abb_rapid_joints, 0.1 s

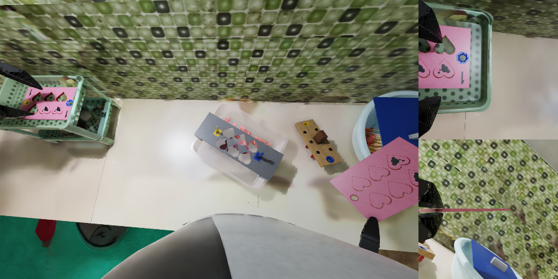R joints 71 -20 29 -112 -93 -74 58, 75 -305 191, 96 -27 10, -8 -60 -79, 5. L joints 24 80 29 -72 13 -20 -94, 337 572 233, 2 -36 -93, -100 -2 -2, 74. Camera 144 44 607, 26 8 -96, 6 -100 -6
T_ROB_R: MoveAbsJ [70.5,-19.6,29.2,-112.1,-93.1,-74.4,58.2], vmax, fine, tool0;
T_ROB_R: g_MoveTo 5.0;
T_ROB_L: MoveAbsJ [24.4,80.2,29.2,-71.9,12.6,-19.9,-93.7], vmax, fine, tool0;
T_ROB_L: g_MoveTo 74.5;

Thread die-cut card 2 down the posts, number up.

T_ROB_R: MoveAbsJ [69.0,-19.3,30.2,-110.6,-84.5,-77.7,50.6], vmax, fine, tool0;
T_ROB_R: g_MoveTo 0.0;
T_ROB_L: g_MoveTo 74.1;
